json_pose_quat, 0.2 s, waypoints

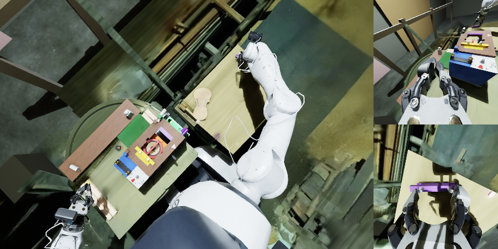R 311 -769 71, 15 -36 -92, -91 -40 1, 81. L 420 270 300, 49 -87 -9, -87 -47 -17, 0. Camera 231 -151 1132, 7 -8 -99, -73 -68 0
{"right": {"position": [0.311, -0.769, 0.071], "rotation": [0.112, 0.821, -0.534, 0.166], "gripper": 0.081}, "left": {"position": [0.420, 0.270, 0.300], "rotation": [0.291, 0.603, -0.426, 0.609], "gripper": 0.000}}

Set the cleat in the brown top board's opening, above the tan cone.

{"right": {"position": [0.312, -0.738, 0.103], "rotation": [0.106, 0.847, -0.491, 0.173], "gripper": 0.040}, "left": {"position": [0.419, 0.270, 0.300], "rotation": [0.290, 0.603, -0.426, 0.609]}}
